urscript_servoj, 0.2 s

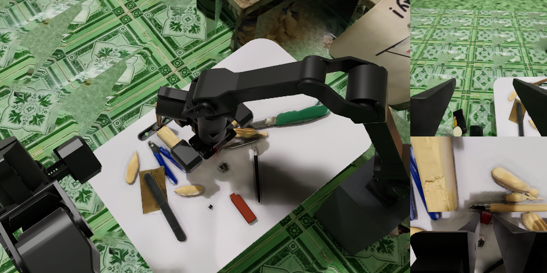R joints 38 121 86 -56 0 35, 301 -42 15, -2 -2 -100, 6 -100 2, 18. L joints 0 71 73 -44 -1 0, 355 281 274, 74 1 -68, 1 -100 0, 86. Camera 2 215 911, 34 -26 -90, -62 -79 0
servoj([0.6689, 2.1099, 1.4940, -0.9795, 0.0027, 0.6048]) # right
rq_move(203) # right
servoj([-0.0066, 1.2402, 1.2691, -0.7716, -0.0135, -0.0026]) # left
rq_move(1) # left

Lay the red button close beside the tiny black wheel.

servoj([0.6731, 2.1134, 1.4998, -0.9857, 0.0110, 0.6106]) # right
rq_move(242) # right
